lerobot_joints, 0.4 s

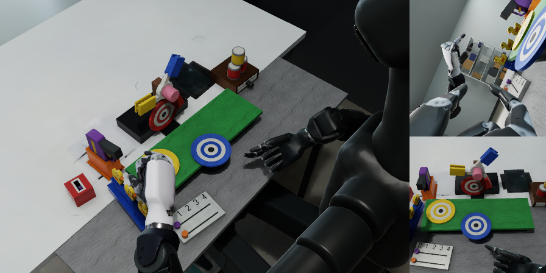R joints -17 -26 38 -33 112 18 -60, 331 4 107, 30 92 24, 40 10 -91, 28, tips 12 97 168, 13 143 186, -2 93 119, -22 96 123, -41 100 123. L joints -11 64 -16 -24 92 2 21, 429 274 224, 88 -8 -47, 14 -90 42, 51, tips 29 97 167, 32 169 174, 30 105 106, 50 108 102, 68 113 99. Camera -67 579 1036, 43 -45 -78, -72 -70 0
{"right_j1.pos": -16.6, "right_j2.pos": -26.4, "right_j3.pos": 37.7, "right_j4.pos": -33.0, "right_j5.pos": 112.4, "right_j6.pos": 17.6, "right_j7.pos": -60.3, "right_grip.pos": 29, "right_thumb_x.pos": 12.1, "right_thumb_y.pos": 96.9, "right_thumb_z.pos": 168.3, "right_index_x.pos": 12.8, "right_index_y.pos": 143.0, "right_index_z.pos": 185.7, "right_middle_x.pos": -2.2, "right_middle_y.pos": 92.7, "right_middle_z.pos": 118.5, "right_ring_x.pos": -21.6, "right_ring_y.pos": 96.4, "right_ring_z.pos": 123.4, "right_little_x.pos": -40.7, "right_little_y.pos": 99.8, "right_little_z.pos": 122.6, "left_j1.pos": -11.3, "left_j2.pos": 63.8, "left_j3.pos": -16.1, "left_j4.pos": -24.4, "left_j5.pos": 91.8, "left_j6.pos": 1.7, "left_j7.pos": 20.5, "left_grip.pos": 53, "left_thumb_x.pos": 29.5, "left_thumb_y.pos": 96.9, "left_thumb_z.pos": 166.6, "left_index_x.pos": 32.3, "left_index_y.pos": 168.6, "left_index_z.pos": 174.1, "left_middle_x.pos": 30.4, "left_middle_y.pos": 105.4, "left_middle_z.pos": 105.7, "left_ring_x.pos": 50.5, "left_ring_y.pos": 107.9, "left_ring_z.pos": 102.3, "left_little_x.pos": 67.5, "left_little_y.pos": 113.4, "left_little_z.pos": 99.3}

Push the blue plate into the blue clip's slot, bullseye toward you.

{"right_j1.pos": -28.3, "right_j2.pos": -31.0, "right_j3.pos": 41.5, "right_j4.pos": -24.8, "right_j5.pos": 131.5, "right_j6.pos": 12.5, "right_j7.pos": -66.1, "right_grip.pos": 37, "right_thumb_x.pos": 12.0, "right_thumb_y.pos": 97.6, "right_thumb_z.pos": 168.0, "right_index_x.pos": 12.8, "right_index_y.pos": 142.8, "right_index_z.pos": 185.6, "right_middle_x.pos": -2.2, "right_middle_y.pos": 92.7, "right_middle_z.pos": 118.5, "right_ring_x.pos": -21.6, "right_ring_y.pos": 96.4, "right_ring_z.pos": 123.4, "right_little_x.pos": -40.7, "right_little_y.pos": 99.8, "right_little_z.pos": 122.6, "left_j1.pos": -11.3, "left_j2.pos": 63.8, "left_j3.pos": -16.1, "left_j4.pos": -24.4, "left_j5.pos": 91.8, "left_j6.pos": 1.7, "left_j7.pos": 20.5, "left_grip.pos": 58, "left_thumb_x.pos": 29.2, "left_thumb_y.pos": 97.5, "left_thumb_z.pos": 166.7, "left_index_x.pos": 32.3, "left_index_y.pos": 167.8, "left_index_z.pos": 174.1, "left_middle_x.pos": 30.4, "left_middle_y.pos": 105.4, "left_middle_z.pos": 105.7, "left_ring_x.pos": 50.5, "left_ring_y.pos": 107.9, "left_ring_z.pos": 102.3, "left_little_x.pos": 67.5, "left_little_y.pos": 113.4, "left_little_z.pos": 99.3}
